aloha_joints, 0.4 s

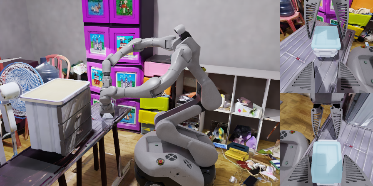R joints 38 -31 -109 -78 44 -26 51, 548 -7 82, -4 42 -91, 100 7 -1, 108. L joints 5 48 58 -79 -20 14 -63, 543 88 46, 5 -66 -75, -100 -8 0, 77. Base. Camera 330 1826 862, -2 -94 -34, -100 2 0
[0.090, 0.838, 1.004, -1.370, -0.351, 0.251, -1.107, 0.64, 0.664, -0.546, -1.901, -1.357, 0.776, -0.447, 0.888, 0.90, 0.000, 0.000, 0.000]

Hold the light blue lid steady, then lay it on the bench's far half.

[0.090, 0.836, 1.005, -1.368, -0.351, 0.249, -1.105, 0.64, 0.664, -0.541, -1.900, -1.353, 0.775, -0.449, 0.888, 0.74, 0.000, 0.000, 0.000]
